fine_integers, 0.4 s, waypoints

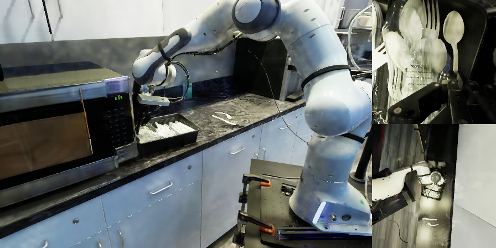R 690 -166 80, 17 24 -96, 54 79 29, 8. Camera 231 620 502, 26 -88 -40, -96 -28 -1
68999,-16560,7981,8955,28860,4335,763

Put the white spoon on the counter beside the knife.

66329,-19317,12338,9077,29032,4137,45
